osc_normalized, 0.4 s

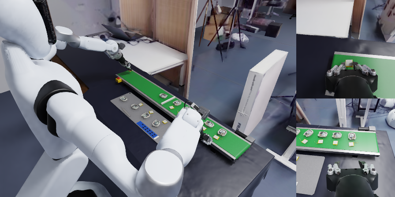R 537 -378 125, 61 5 -79, 8 -100 0, 65. L 735 498 93, 57 6 -82, 11 -99 0, 24. Camera -115 -723 854, 53 62 -58, 76 -65 1

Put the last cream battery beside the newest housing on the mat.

[0.000, 0.000, 0.000, 0.000, 0.000, 0.000, -0.47, 0.000, 0.000, 0.002, 0.000, 0.000, 0.000, 0.79]
